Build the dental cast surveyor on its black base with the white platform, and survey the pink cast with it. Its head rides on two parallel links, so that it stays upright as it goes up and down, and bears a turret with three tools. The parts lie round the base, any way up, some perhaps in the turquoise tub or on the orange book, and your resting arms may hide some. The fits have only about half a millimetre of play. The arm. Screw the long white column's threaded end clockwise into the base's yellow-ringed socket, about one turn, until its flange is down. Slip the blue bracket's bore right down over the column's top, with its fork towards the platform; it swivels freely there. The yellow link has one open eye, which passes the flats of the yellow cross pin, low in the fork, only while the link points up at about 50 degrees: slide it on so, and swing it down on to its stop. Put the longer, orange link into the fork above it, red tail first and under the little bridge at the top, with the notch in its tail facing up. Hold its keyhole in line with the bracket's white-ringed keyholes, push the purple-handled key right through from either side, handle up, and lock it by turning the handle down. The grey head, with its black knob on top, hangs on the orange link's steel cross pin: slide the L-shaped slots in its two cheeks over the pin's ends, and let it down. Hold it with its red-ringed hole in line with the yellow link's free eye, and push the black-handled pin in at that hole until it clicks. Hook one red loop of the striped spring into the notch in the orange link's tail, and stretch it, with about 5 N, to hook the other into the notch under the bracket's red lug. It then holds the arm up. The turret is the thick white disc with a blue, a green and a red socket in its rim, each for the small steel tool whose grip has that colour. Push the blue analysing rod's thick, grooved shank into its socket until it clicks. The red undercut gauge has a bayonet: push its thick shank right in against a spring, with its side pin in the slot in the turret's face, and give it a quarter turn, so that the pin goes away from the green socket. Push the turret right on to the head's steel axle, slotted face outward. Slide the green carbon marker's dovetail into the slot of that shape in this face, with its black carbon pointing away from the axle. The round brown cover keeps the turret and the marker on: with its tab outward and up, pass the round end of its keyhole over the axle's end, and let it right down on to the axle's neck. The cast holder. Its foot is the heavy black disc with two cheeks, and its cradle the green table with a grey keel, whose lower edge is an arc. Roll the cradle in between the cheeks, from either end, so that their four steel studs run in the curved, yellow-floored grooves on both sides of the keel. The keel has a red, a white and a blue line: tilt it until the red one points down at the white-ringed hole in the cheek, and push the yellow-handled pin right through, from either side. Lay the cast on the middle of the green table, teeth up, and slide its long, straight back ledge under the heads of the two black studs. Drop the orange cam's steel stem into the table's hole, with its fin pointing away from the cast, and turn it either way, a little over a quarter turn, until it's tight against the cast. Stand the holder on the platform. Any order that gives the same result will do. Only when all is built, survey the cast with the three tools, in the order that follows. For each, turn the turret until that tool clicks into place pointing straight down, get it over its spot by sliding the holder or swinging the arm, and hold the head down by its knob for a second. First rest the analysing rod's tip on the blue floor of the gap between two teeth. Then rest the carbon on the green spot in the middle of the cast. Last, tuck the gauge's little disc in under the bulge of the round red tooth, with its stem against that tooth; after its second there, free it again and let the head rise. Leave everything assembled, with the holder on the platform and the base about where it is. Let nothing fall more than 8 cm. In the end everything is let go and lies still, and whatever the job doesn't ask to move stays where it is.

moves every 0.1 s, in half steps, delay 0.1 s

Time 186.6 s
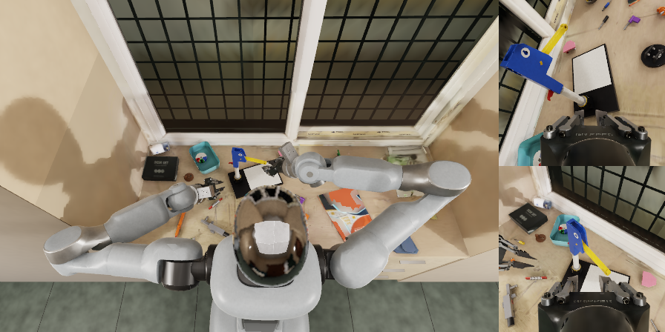C559 R512740393458576549577500564033e634672337 L470776390540575552515551415020e369700296

L482512487510528524500
L481512489512528525500
L479512488511526527500
L481512485509526526500
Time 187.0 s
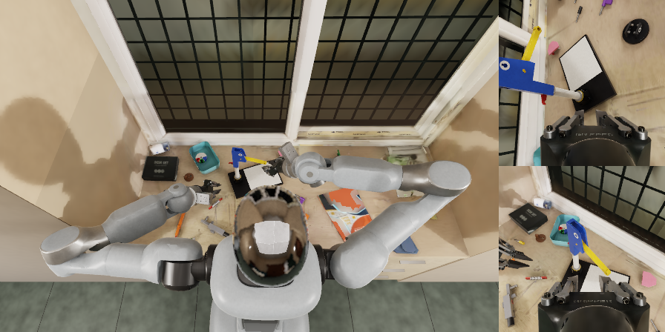C559 R512740393458576549577500564033e634672337 L466778388537578550487558419020e369698295

L483512486510528524500
L480514486509528526500
L480514486507528525500
L481514485507528525500
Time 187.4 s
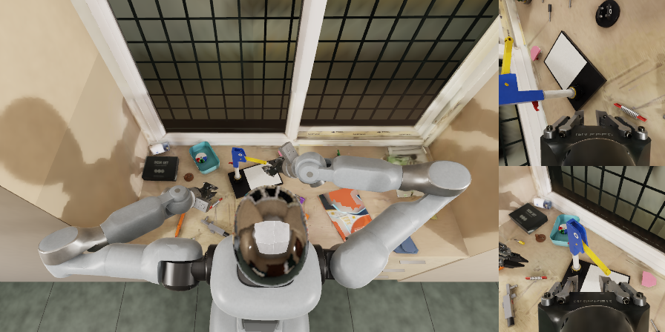C559 R512740393458576549577500564033e634672337 L463780386532581549464559428020e368696294

L479514485506528526500
L481514485506528526500
L480514486507528525500
L480516483504528525500
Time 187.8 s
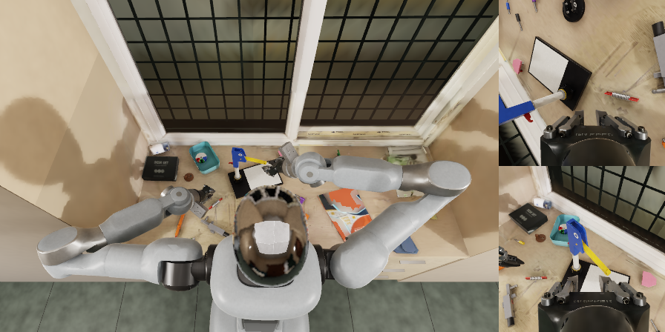C559 R512740393458576549577500564033e634672337 L459783383526584548437553443020e368695293

L478518482503528527500
L480516483502528526500
L481516482502528526500
L479516485501528527500
